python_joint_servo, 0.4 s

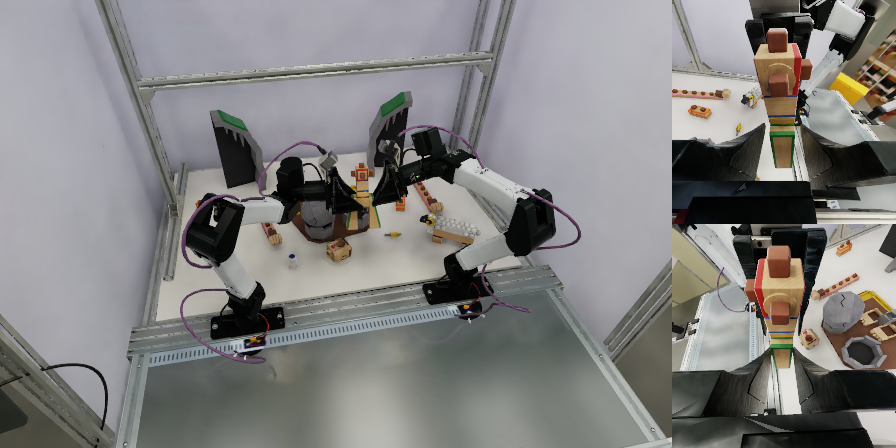R joints 26 56 54 -33 -57 -13, 160 -79 261, 4 95 -31, 95 -14 -29, 31. L joints -41 75 41 39 58 -20, 166 -35 257, -15 -99 4, -95 15 28, 53. Camera -687 178 999, 72 -13 -69, -18 -98 0
right.servo_j([0.446, 0.986, 0.943, -0.572, -0.990, -0.225])
right.gripper.move(0.031)
left.servo_j([-0.724, 1.307, 0.715, 0.677, 1.005, -0.350])
left.gripper.move(0.053)

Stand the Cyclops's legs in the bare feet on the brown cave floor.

right.gripper.move(0.000)
left.servo_j([-0.725, 1.318, 0.728, 0.674, 1.003, -0.352])
left.gripper.move(0.054)
